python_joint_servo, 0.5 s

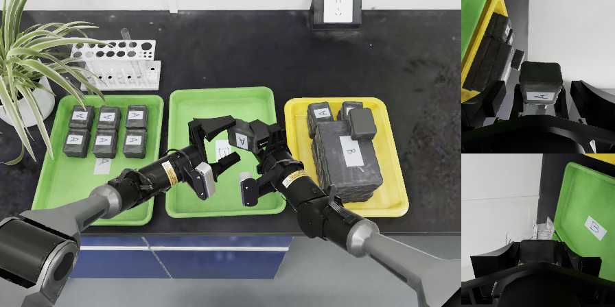R joints 40 92 -47 26 -23 -106, 378 -36 215, 84 46 -30, -29 -9 -95, 53. L joints -21 104 -47 46 -56 44, 378 17 207, 54 -84 -9, 31 10 95, 84. Camera -25 6 896, 48 1 -88, 2 -100 -1
right.servo_j([0.697, 1.611, -0.822, 0.454, -0.409, -1.856])
right.gripper.move(0.053)
left.servo_j([-0.358, 1.820, -0.825, 0.811, -0.970, 0.771])
left.gripper.move(0.084)

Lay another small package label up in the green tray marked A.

right.gripper.move(0.011)
left.servo_j([-0.386, 1.848, -0.882, 0.783, -0.929, 0.788])
left.gripper.move(0.045)
